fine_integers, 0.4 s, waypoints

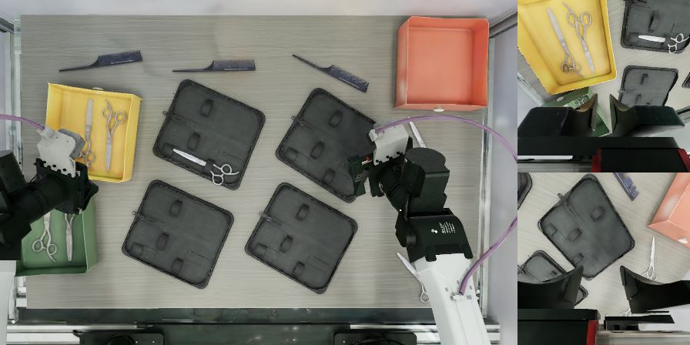R 444 -259 101, 53 18 -83, 37 -93 4, 74. L 399 333 128, 37 -25 -90, -33 -94 13, 24. Camera 450 -5 844, -3 -2 -100, 1 -100 2
44405,-25892,10087,-28741,-5748,-8960,7382,39938,33263,12767,28469,-4385,6063,2413

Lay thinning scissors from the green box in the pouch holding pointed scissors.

43972,-39220,9934,-28756,-3677,-9796,7334,32434,42863,12954,28982,-5393,7349,3621
